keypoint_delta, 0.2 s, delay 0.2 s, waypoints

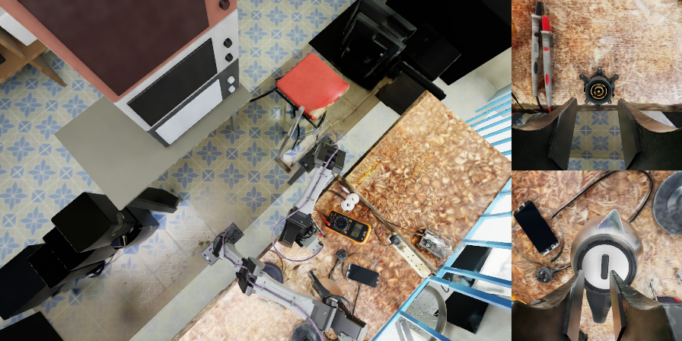R 304 1027 -342, 47 77 -43, -79 14 -60, 27. L 198 1194 -58, 39 82 -41, -73 1 -68, 45. Camera 1271, 0 98 18, 100 0 0

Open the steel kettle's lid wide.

R501513502480509487484503497 L501500500504499503497499497
